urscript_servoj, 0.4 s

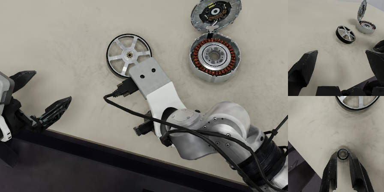R joints -49 -12 38 5 81 70 -48, 304 42 26, 45 35 -82, 62 -79 1, 20. L joints 0 39 19 -6 -31 32 -48, 309 218 88, 77 -56 -30, -54 -83 16, 82. Camera 54 32 681, 40 4 -92, 11 -99 0
servoj([-0.8469, -0.2031, 0.6704, 0.0804, 1.4139, 1.2184, -0.8463]) # right
rq_move(195) # right
servoj([0.0025, 0.6840, 0.3331, -0.0981, -0.5439, 0.5606, -0.8292]) # left
rq_move(0) # left

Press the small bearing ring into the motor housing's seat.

servoj([-0.9454, -0.2545, 0.5551, 0.1798, 1.4986, 1.2619, -0.8866]) # right
rq_move(235) # right
